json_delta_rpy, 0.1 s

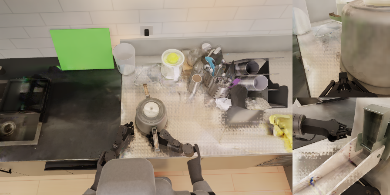R 374 -51 40, 44 86 -25, 89 -45 -1, 0. L 459 43 49, 87 -44 -23, -45 -89 -2, 0. Camera 4 -46 1222, 47 0 -88, -3 -100 -1

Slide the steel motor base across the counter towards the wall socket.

{"right": {"position": {"x": -0.6, "y": 2.0, "z": 0.9}, "rotation": {"roll": 0.4, "pitch": -0.1, "yaw": -0.5}}, "left": {"position": {"x": 8.1, "y": 8.5, "z": 1.2}, "rotation": {"roll": -0.5, "pitch": -0.8, "yaw": 3.0}}}
